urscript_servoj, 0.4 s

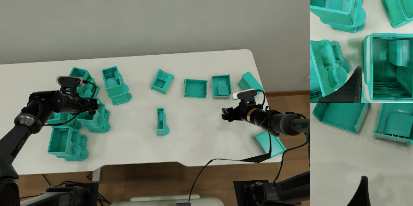R joints -8 100 -28 -58 -22 38, 324 -289 102, 56 23 -80, 28 -96 -8, 71. L joints 1 81 -48 -3 39 7, 311 299 195, 34 -5 -94, -11 -99 1, 87. Camera 25 8 852, 40 3 -91, -1 -100 -4
servoj([-0.1430, 1.7501, -0.4828, -1.0101, -0.3847, 0.6679]) # right
rq_move(73) # right
servoj([0.0091, 1.4182, -0.8441, -0.0479, 0.6815, 0.1270]) # left
rq_move(32) # left

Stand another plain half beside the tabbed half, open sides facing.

servoj([-0.7843, 2.1026, -0.7293, -1.3888, -0.9792, 0.3783]) # right
rq_move(69) # right
rq_move(29) # left
